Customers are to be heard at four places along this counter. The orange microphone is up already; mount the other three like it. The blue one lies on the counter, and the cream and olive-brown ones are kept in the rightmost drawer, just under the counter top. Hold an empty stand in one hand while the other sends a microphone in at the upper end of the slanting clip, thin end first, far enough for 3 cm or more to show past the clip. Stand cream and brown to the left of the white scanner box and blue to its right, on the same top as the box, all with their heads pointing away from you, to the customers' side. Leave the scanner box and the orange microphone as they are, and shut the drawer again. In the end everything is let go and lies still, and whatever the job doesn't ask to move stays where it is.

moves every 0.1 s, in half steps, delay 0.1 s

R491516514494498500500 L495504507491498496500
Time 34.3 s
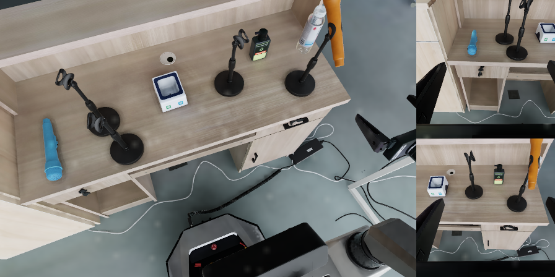C567 R574608314466525590594500535106 L425641230465514593593498536106

R481530529487496500500 L490508515479498494500
R462564556476494495494 L479516533462496488492
R448590575468494494494 L474520546451496484492
R437612587462496492492 L465530559441496480488
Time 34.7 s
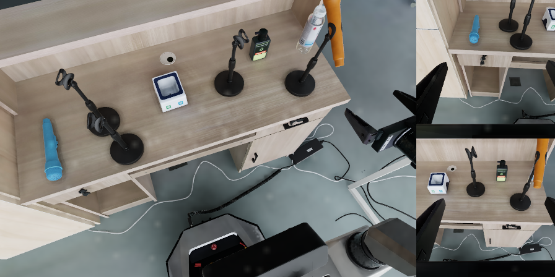C567 R569616322464533587593503537101 L422644235464536586592499539099

R434622590463500490495 L457534569439496479491
R428628588468500488492 L447544583444498479487
R426634583471502487494 L441550593446500478491
R427636581476504489492 L431558602452500480488
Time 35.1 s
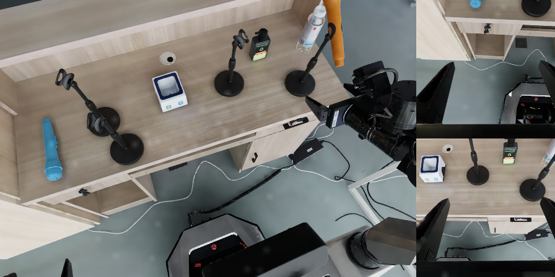C567 R557635339468549581594504534091 L412651251470570565592502540084

R427636581481506488494 L427562614460502481491
R429636580487506489492 L428570618468502484488
R428638578491506490494 L426574617475502488492
R431642576494506493492 L428576616482504491492
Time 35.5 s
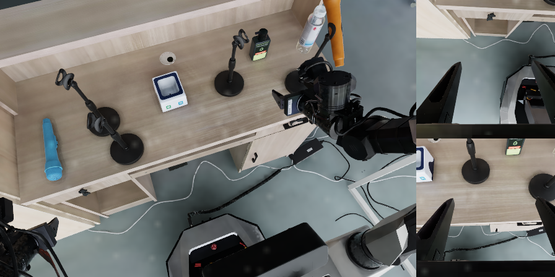C567 R544654356476553581596501528082 L398663273479585548592501539069

R431642576496506494494 L429578614488502493495
R436646574502506494495 L430582612491502495500
R436646572508506497500 L430586611495502496500
R439652567511504500500 L431590609501502498500
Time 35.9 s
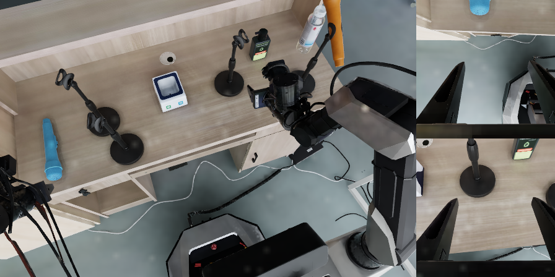C567 R532674372480547586597500522075 L384678296482588543593500538065

R438658562513504500500 L432592607504502500500
R446652552516504502500 L435588599506502502500
R449646545520504503500 L437582594509502504500
R467608537510502502500 L460566566507502503500
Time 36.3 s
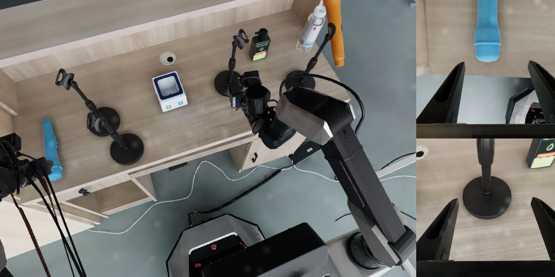C567 R520694385482531593598501518075 L371695316481586547593500537065

R482574532 L476552540
R494532521 L490524520
R500504513 L496506509
R502504505
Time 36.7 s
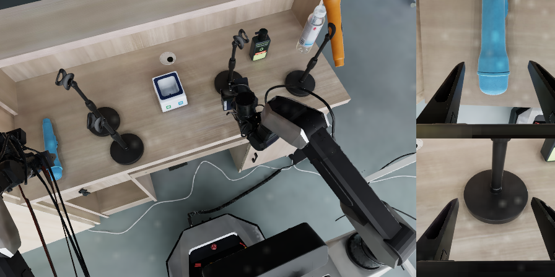C567 R518703388482531593598501519075 L368702321481586548593500537065

R503504503
R503504503
R503504503
R504504501
R502504501
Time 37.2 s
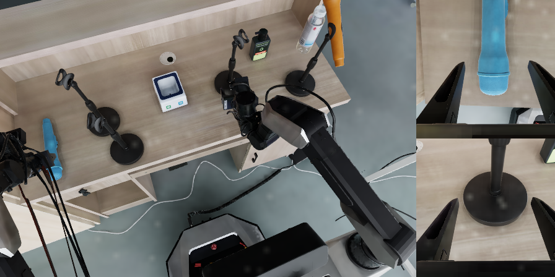C567 R518703389482531593598501519075 L368702321481586548593500536065

R500504500
hold
hold
hold
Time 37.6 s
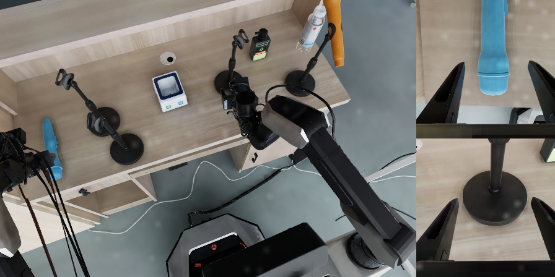C567 R518703389482531593598501519075 L368702321481586548593500536065

hold
L495520513
L490542526
L487568534
L490584533
L494568528
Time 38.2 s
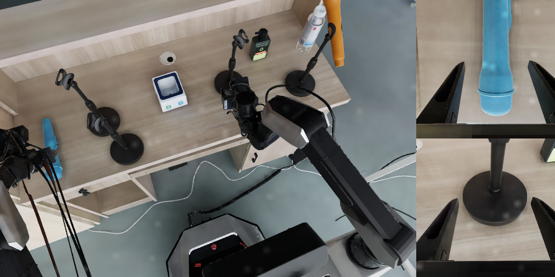C567 R518703389482531593598501519075 L365711327481585549593500536065

L494548521
R499504521 L494526517
R498508544 L495516513
R499510566502502501479 L497514507
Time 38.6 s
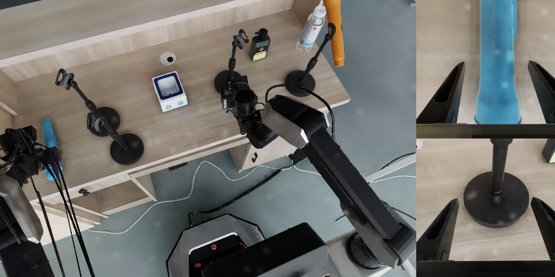C567 R517704393481532593598501520075 L364717330481585549594500535065

R498516574502502501479 L500514504
R496516561501500498475 L501514503
R498516544501500498485 L499514502
R499510521500502500460 L500510500498498499460
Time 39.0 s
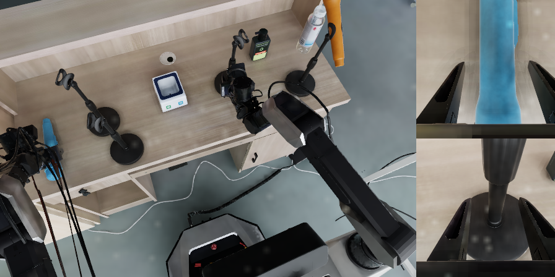C567 R516705405482531593598500519041 L364718331481585549594500535065

R500508506500502500460 L501508498498498499460
R498504499500500500472 L501506498500498500460
R500502500500500500485 L502506501500498500467
R501502498500500500485 L503504499501498498467
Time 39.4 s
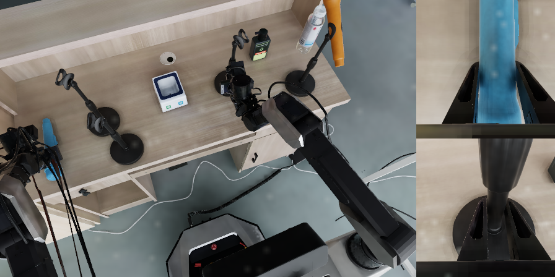C567 R516706406482531593598500519016 L364719331481585549593501536035

R501502498500500500485 L503506499501500498467
hold
hold
hold
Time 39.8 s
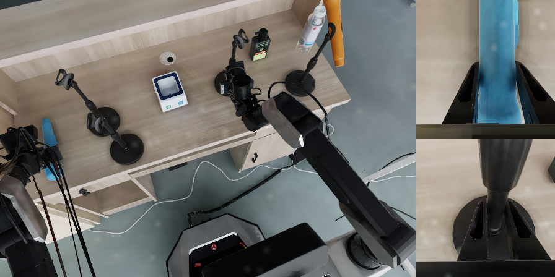C567 R516706406482531593598500519016 L364719331481585549593500536035

hold
hold
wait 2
R500480500 L501480498
R500458500 L501456498
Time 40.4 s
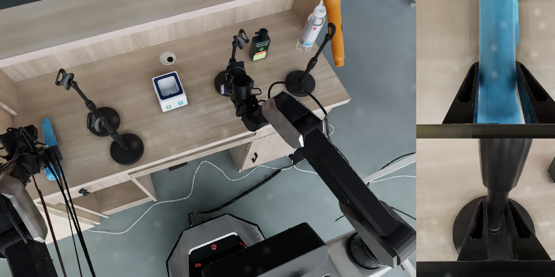C567 R516706405482531593598500519016 L364719331481585549593500536035

R493444495 L500422500497502501490
R486432492 L498392506501504503490
R463436467503502499490 L512358496502532507490
R439440441505502498490 L530342482500558511490
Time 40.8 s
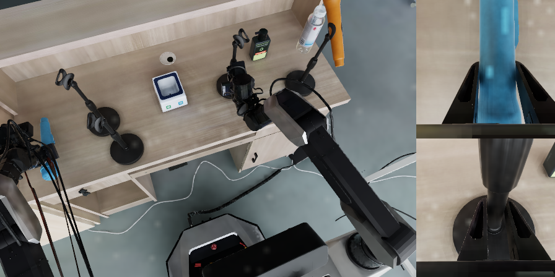C567 R517704401486537592599496517016 L367705329487587547597500526035

R416442404508502497490 L539336464500566513490
R410442383508502495490 L541340454503568514490
R416436372508500495490 L546346447507566515490
R425428371510498497490 L548348446508564518490
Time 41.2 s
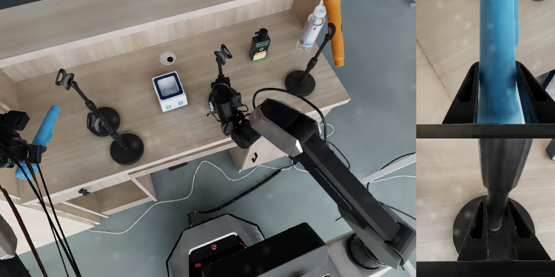C567 R505702379493538592598486513016 L377677321505587549596509475034

R433422372508494501490 L553350445513564522490
R435422371507492503490 L557352447517564523490
R434424370509488505490 L552366447518556522490
R430430369508482507490 L548380452519548522490
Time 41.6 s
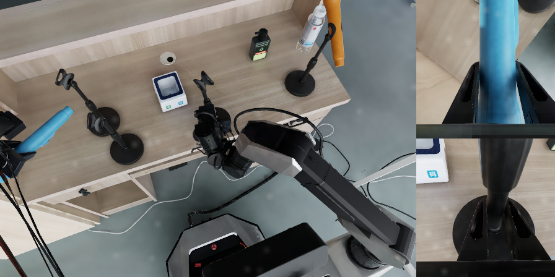C567 R496694354491536593597481517016 L389652311516584552573525436034

R426438367505478508490 L550390453521548525490
R427444365503478510490 L555390450522550527490
R427446365502476511490 L565378446528556534490
R428450364502474511490 L575370438533562538490
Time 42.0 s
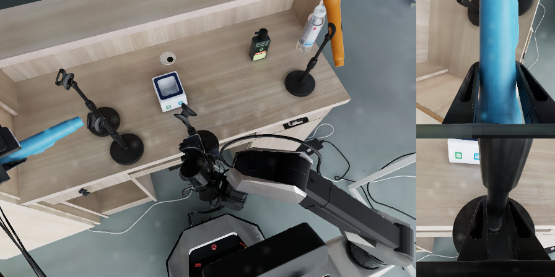C567 R484689328478536591593482530016 L399633301521580557538547420034

R432452363502474511490 L583366433537566544490
R435452362501474513490 L585370434539566549490
R438452359501474515490 L590376431542568552490
R440450358503474516490 L593380430545570556490
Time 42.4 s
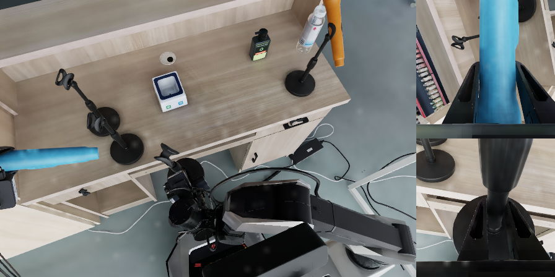C567 R473685302461534585588485546016 L415610289527572564480569430034

R446448366500476517490 L587388433549566557490
R453450375499478519490 L584394436552564556490
R466458408499484515490 L570440451535542537490
R475462435499488515490 L556482470519520518490
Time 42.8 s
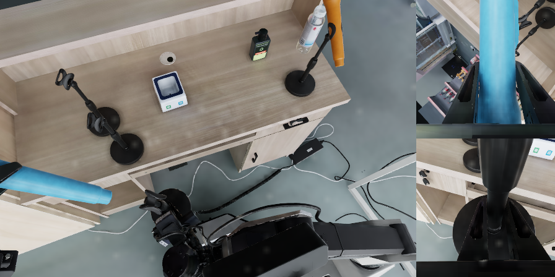C567 R466680279446531578580490559016 L431592278532562572433568471034

R484470468498496510490 L541512483507508509490
R491476490499500508490 L535520487
R494478498499502508490 L521508491
R494478500499502508490 L510496491
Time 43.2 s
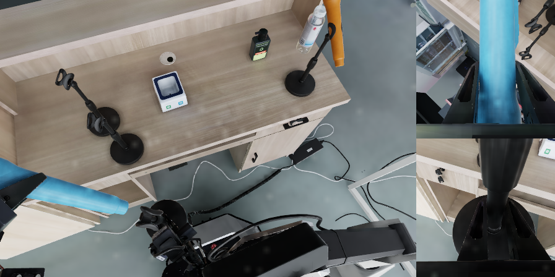C567 R465679276444531577579492561016 L437597277533562571430567474034

R494478500500500506490 L501490496
R494480498500500506490 L500490496
R494480498500500506490 L500490496
R496484499 L500490496
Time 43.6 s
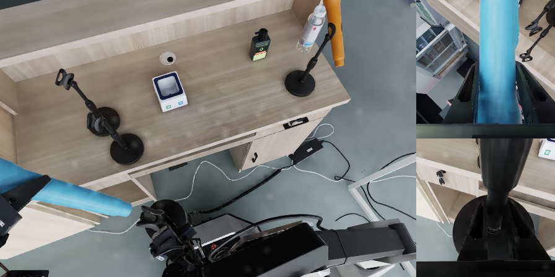C567 R464678275444530577579493561016 L437596277533562572430567475034

R497490501 L501492496
R497494501 L501496498
hold
hold
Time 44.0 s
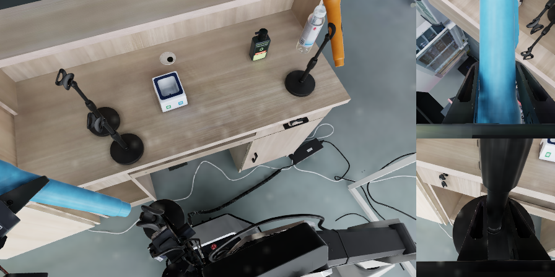C567 R464676275443529577579494560016 L437595276532561573429566475034

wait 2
L508504497
L514512490
L521518489501500503490
L523520490
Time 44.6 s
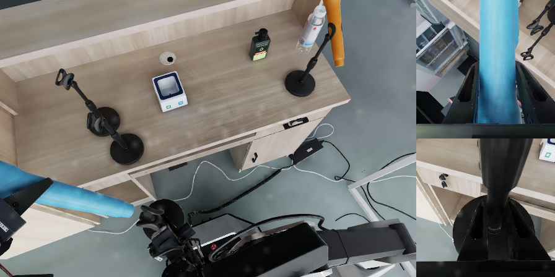C567 R464676275443529577579494561016 L439597275530561573429566475034

L526520493
L524522494
L523526496
L526530495
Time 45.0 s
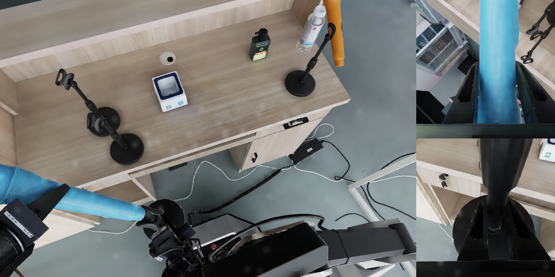C567 R464676275443529577579494561016 L444601274530561574429566475034

L530536494
L534540494
L539542493
L540544491
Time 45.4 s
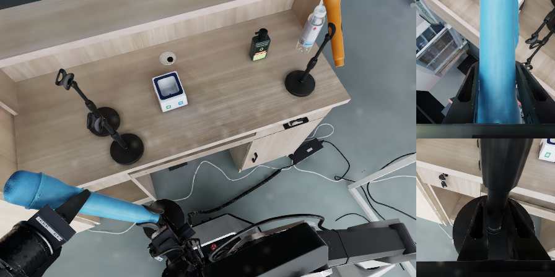C567 R464676275444529577579494560016 L449608274530560574429566475035

L538542491
L537540493
L530532494
L526528495
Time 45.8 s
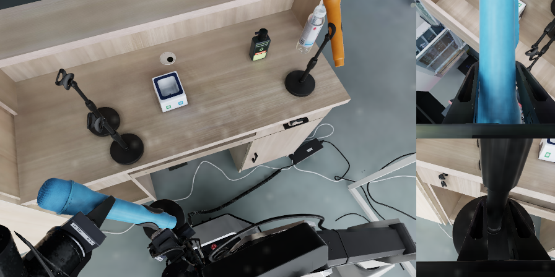C567 R464676275444529577580494560016 L456614273530560574429566476035

L521524495
L522528493496504500490
L515524493494504500490
R499498497 L509522493492504499490
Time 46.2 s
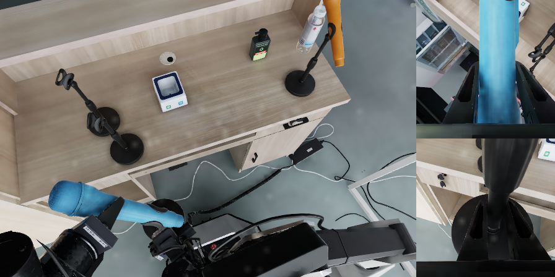C567 R464677276444530578580494560016 L458615273530557576429567477035

R499496497 L506520496491504501490
L506520496493502502490
L504520495493502502490
L504520495493502502490
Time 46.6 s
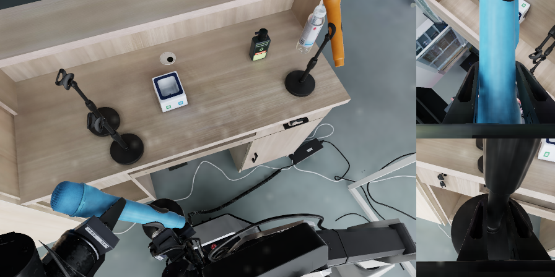C567 R464677276444529578580494560016 L459615273530557576429567477035

L503518497493502502490
L503518497493502502490
L503518497493502502490
L503516497493502502490
L501516496493502502490
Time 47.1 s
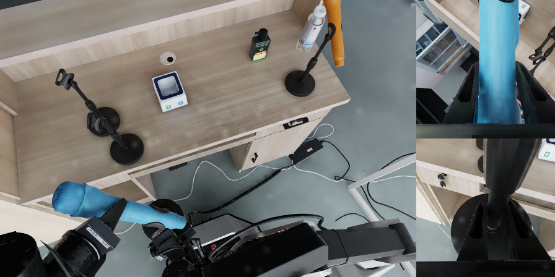C567 R464677276444529577580494560016 L459615273531558576429567477035

L501514496493502502531
L501514498495500502531
L500512500497500501525
R502506505 L499492502504500500506
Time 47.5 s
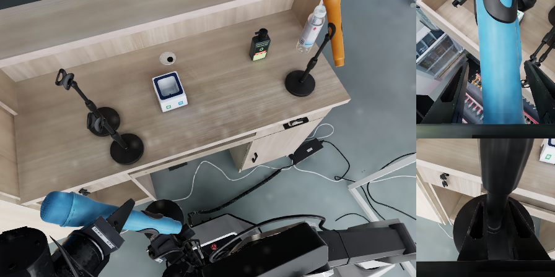C567 R464675275443529577579494561016 L459620272531562572428565475063

R504510506 L497488501
R504510506 L497490501
R502510505 L499492502
R503508503 L492482486
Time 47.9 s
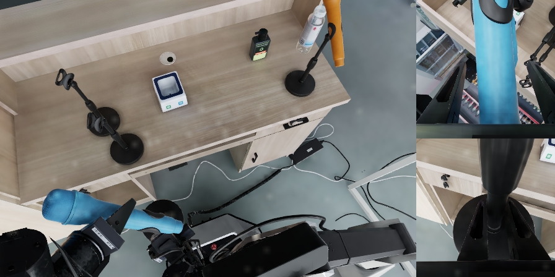C567 R464675275443529577579494561016 L459619272531561573429566475063

R503506503 L486472469
R510508523500510500490 L478456451
R520512544498516499490 L474448443
R540520586500530496490 L452428446500484494500
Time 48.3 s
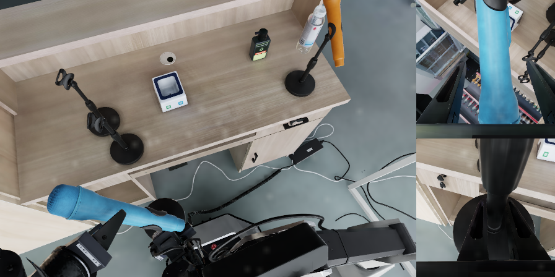C567 R465677278447529579582495557016 L456612264531561573429566475063

R556524617500540494490 L433414451500470489500
R565522638501546496490 L418412501497448475505
R572518643501548496490 L410420547493432461505
R575518642501550496490 L415460596483436453505
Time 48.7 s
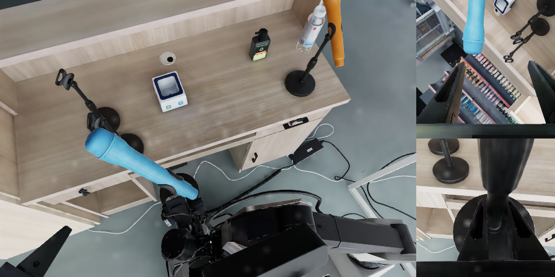C567 R477682302473530591595493531016 L442595261518559579453576455067

R576518640501548498490 L422496620479448447500
R576518640500546500490 L427530631476464446500
R577524640501546496490 L430550628476476446500
R577530640501544496490 L433568620477482448500
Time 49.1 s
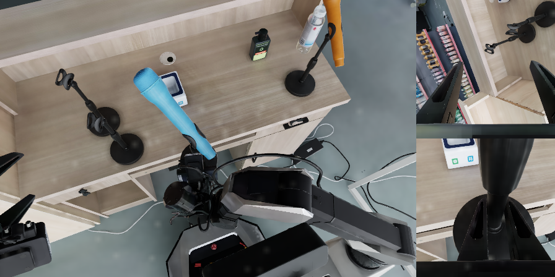C567 R491685328503530595600493500016 L429597285522562575498578437069

R576534640499540497490 L436578613478486451500
R578532639496536499490 L440592603478490451500
R580530639497534501490 L441600600480494452500
R584522639499530504490 L445614588480496452505
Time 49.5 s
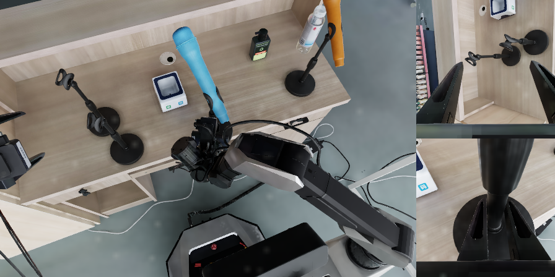C567 R505691354525531592597493476016 L419612305540561568528563428069

R588520636498528506490 L447622583480496452505
R589518626498524506490 L454632570480498456500
R588516619498522506490 L461636564481500459500
R563536577499514504490 L470642551481500459500
